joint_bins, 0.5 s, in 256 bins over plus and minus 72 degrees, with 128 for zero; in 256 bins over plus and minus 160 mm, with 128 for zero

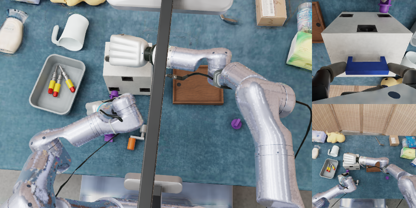R joints 94 -89 -3 -51 -110 43 10, 461 112 193, 31 2 -95, -7 100 0, 69, tips 1 91 124, -10 150 141, -17 88 82, -34 80 76, -54 84 76. L joints -51 -126 -71 -86 -14 114 18, 369 156 54, 68 -42 -60, -7 77 -63, 7, tips -11 104 113, 7 112 143, 12 80 78, 30 77 73, 48 81 67. Camera 2 -10 1221, 30 3 -95, 9 -100 0

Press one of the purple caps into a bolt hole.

128 128 128 128 128 128 128 61 128 128 128 128 128 128 128 128 128 128 128 128 128 128 128 124 132 132 131 121 126 121 0 128 128 128 128 128 128 128 128 128 128 128 128 128 128 128
